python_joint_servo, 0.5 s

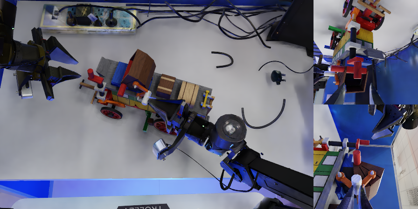R joints 39 72 22 49 -17 -93, 264 -31 210, 56 83 -4, 2 4 100, 8. L joints -8 90 89 -66 40 -119, 334 145 245, 17 -68 -71, 97 24 0, 32. Camera -4 10 856, 38 -7 -92, -4 -100 6
right.servo_j([0.684, 1.248, 0.382, 0.852, -0.295, -1.617])
right.gripper.move(0.008)
left.servo_j([-0.137, 1.577, 1.550, -1.153, 0.706, -2.082])
left.gripper.move(0.032)

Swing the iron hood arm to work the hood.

right.servo_j([0.744, 1.226, 0.551, 0.532, -0.221, -1.689])
